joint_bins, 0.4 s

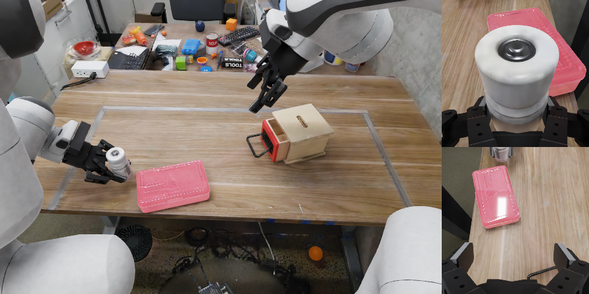R joints 71 -26 -55 -139 13 132 -128, 448 -53 312, 0 54 -84, 100 2 1, 85. L joints 13 22 17 -136 -55 110 118, 396 308 77, 3 -80 -60, -100 -2 -3, 48. Camera -100 5 734, 67 2 -74, 3 -100 0

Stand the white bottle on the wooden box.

128 128 128 128 128 127 128 254 117 108 121 118 122 132 111 108
